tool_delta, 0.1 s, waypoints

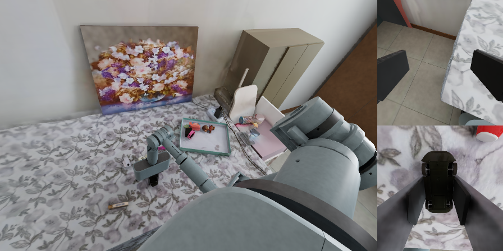R -50 840 385, 0 100 0, 86 0 50, 35. L -609 753 -37, -50 73 47, 68 0 73, 88. Base. Head -48 52. Camera 862, 11 74 67, 99 -15 0

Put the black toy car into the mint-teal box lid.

R499505463500500500495 L500500500500500501499 E500500
